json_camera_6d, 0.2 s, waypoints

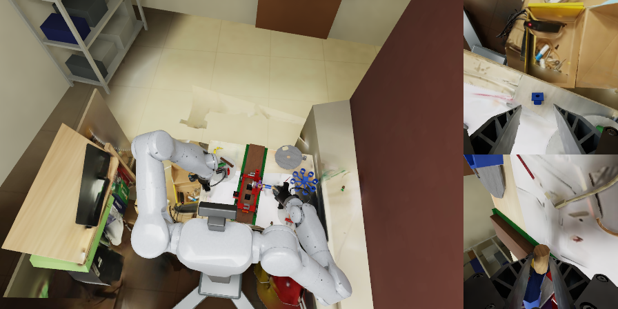R 220 174 1391, -37 -33 87, -16 94 29, 18. L -136 156 1382, -10 49 87, -28 -85 45, 36. Camera 1355, 2 -48 -88
{"right": {"position": [0.220, 0.174, 1.391], "rotation": [0.914, 0.026, 0.405, -0.158, 0.943, 0.294], "gripper": 0.018}, "left": {"position": [-0.136, 0.156, 1.382], "rotation": [-0.955, 0.196, -0.221, -0.278, -0.851, 0.446], "gripper": 0.036}}

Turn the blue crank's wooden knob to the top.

{"right": {"position": [0.219, 0.175, 1.391], "rotation": [0.914, 0.025, 0.404, -0.154, 0.944, 0.292], "gripper": 0.001}, "left": {"position": [-0.136, 0.155, 1.382], "rotation": [-0.954, 0.205, -0.221, -0.286, -0.847, 0.448], "gripper": 0.035}}
